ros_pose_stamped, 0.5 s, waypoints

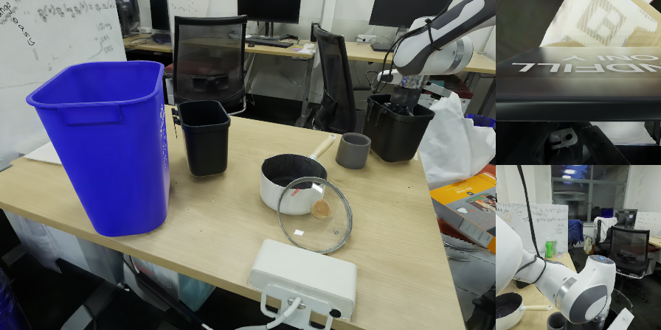R 596 -391 59, -1 4 -100, -89 46 3, 56. Camera 259 506 465, 64 -55 -53, -64 -77 2
pose: {position: {x: 0.5964, y: -0.3907, z: 0.0587}, orientation: {x: -0.517, y: 0.856, z: 0.019, w: 0.005}}
gripper: {position: 0.0557}

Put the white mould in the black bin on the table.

pose: {position: {x: 0.6068, y: -0.3991, z: 0.0375}, orientation: {x: -0.516, y: 0.857, z: 0.004, w: -0.002}}
gripper: {position: 0.0161}
